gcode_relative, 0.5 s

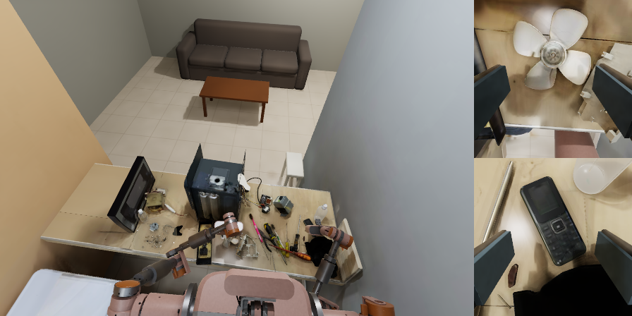R 505 -394 71, 46 -5 -89, 1 -100 6, 66. L 415 107 92, 10 1 -100, 4 -100 0, 66. Camera -68 56 1307, 66 3 -75, 7 -100 2

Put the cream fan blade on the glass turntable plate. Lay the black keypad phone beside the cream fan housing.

T1 G91 G1 X26.1 Y-2.9 Z-34.7 A0.0 B0.1 C-0.5 S75.8
T2 G91 G1 X10.2 Y0.1 Z-49.1 A0.3 B5.3 C-0.2 S65.8
